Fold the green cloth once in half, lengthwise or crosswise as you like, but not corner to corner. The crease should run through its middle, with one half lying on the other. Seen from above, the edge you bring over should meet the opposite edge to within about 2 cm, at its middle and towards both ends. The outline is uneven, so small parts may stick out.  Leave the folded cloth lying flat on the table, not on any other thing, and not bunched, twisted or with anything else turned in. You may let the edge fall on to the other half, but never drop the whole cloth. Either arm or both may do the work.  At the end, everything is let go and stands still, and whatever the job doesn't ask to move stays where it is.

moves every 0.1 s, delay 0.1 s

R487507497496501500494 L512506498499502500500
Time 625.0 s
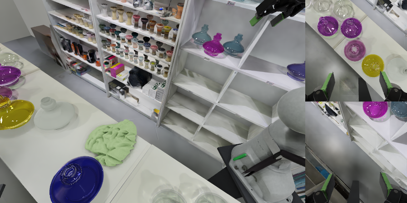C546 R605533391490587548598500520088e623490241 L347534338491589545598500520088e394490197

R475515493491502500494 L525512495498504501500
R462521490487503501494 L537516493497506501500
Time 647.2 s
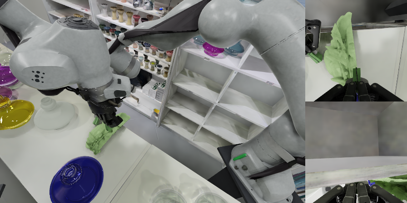C546 R452629336476541412597500474000e556527357 L473611320506600498581494442000e386472288

R503505500 L504503498501498506500
R503505500 L502503499501498505500
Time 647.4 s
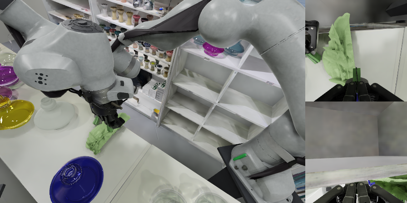C546 R452629336476541412597500474000e556527357 L475611320505600499581496442000e388472288

R503505500 L499502500500498504500
R503505500 L497501501499498504500
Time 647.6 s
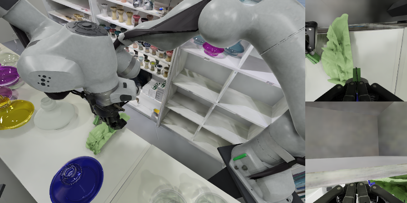C546 R452629336476541412597500474000e556527357 L476611319504600501581497442000e389472289

R503505500 L495501501498498503500
R503505500 L495501501498497503500
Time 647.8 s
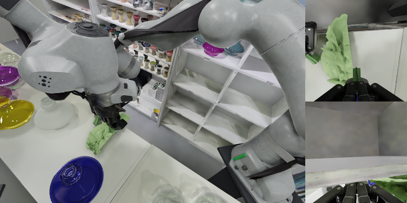C546 R452629336476541412597500474000e556527357 L476611319503600501581498442000e390472289

R503505500 L495501501498498503500
R503505500 L497501500499498502500
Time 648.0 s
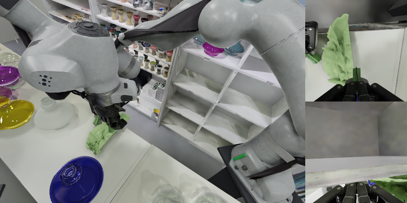C546 R452629336476541412597500474000e556527357 L475611320502600501582499442000e390472289

R503505500
R503505500 L501501498
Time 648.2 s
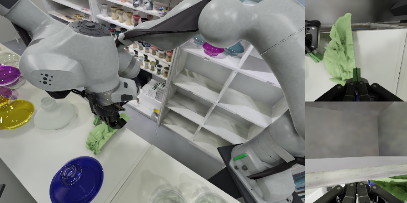C546 R452629336476541412597500474000e556527357 L474611320501600501582500443000e390472289

R503505500 L501501498
R503505500 L501501498
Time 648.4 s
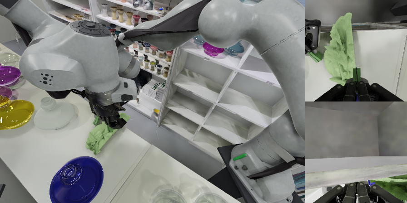C546 R452629336476541412597500474000e556527357 L474611320501600501583500444000e390472289

R503505500 L501501498
R503505500 L501501499
R503505500 L501501499
R503505500 L501501499
R503505500 L501501499
R503505500 L501501499
R503505500 L503513499
R503505500 L505523499
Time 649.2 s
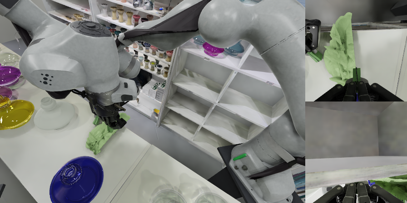C546 R452629336476541412597500474000e556527357 L474611320500600501583500444000e390472289

R503505500 L506526498
R503505500 L508527496497500498500
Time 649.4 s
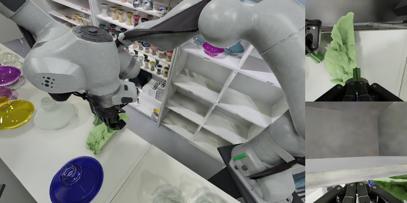C546 R452629336476541412597500474000e556527357 L474614320499600502583502444000e391474291

R503505500 L507524498497500498500
R503505500 L506517500
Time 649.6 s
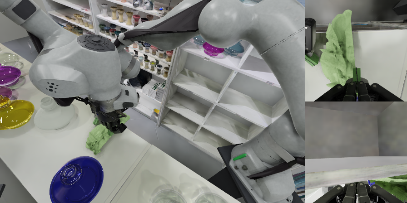C546 R452629336476541412597500474000e556527357 L474618320499600501583502444000e392476294

R503505500 L502510503
R503505500 L499504505
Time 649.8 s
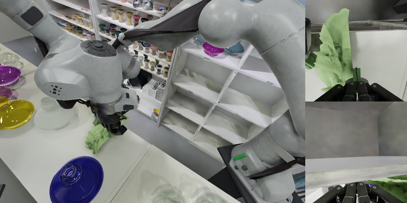C546 R452629336476541412597500474000e556527357 L474621320499600499583501444000e393478297

R503505500 L495502506
R503505500 L495500506
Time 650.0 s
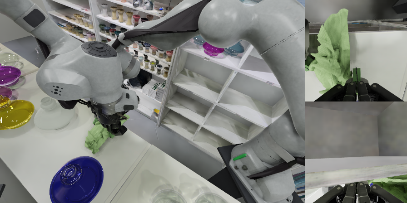C546 R452629336476541412597500474000e556527357 L474622320499600498583500444000e393478298

R503505500 L493500507
R503505500 L491500508
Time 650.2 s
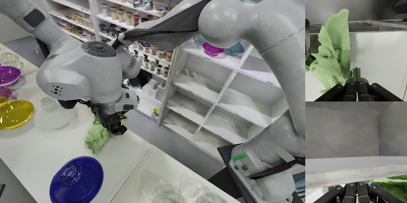C546 R452629336476541412597500474000e556527357 L474622320499600498583500444000e393478299

R503505500 L488500509
R503505500 L488500509
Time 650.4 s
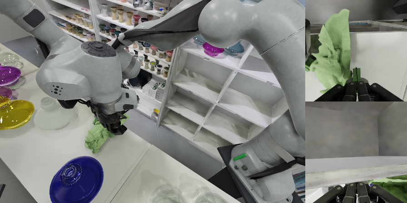C546 R452629336476541412597500474000e556527357 L474622320499600498583500445000e393478299

R503505500 L488500508
R503505500 L488500506
